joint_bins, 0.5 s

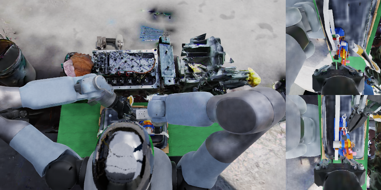R joints -83 -77 63 137 103 -32 -19, 228 -101 688, -1 -3 -100, 100 5 -1, 26. L joints 122 37 -87 -126 101 -29 -36, 257 -9 722, -22 -63 -74, 97 -11 -20, 5. Camera -28 -38 1726, 38 1 -92, 6 -100 1

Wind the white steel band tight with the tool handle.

210 187 29 144 41 177 57 64 89 200 116 156 57 102 149 89
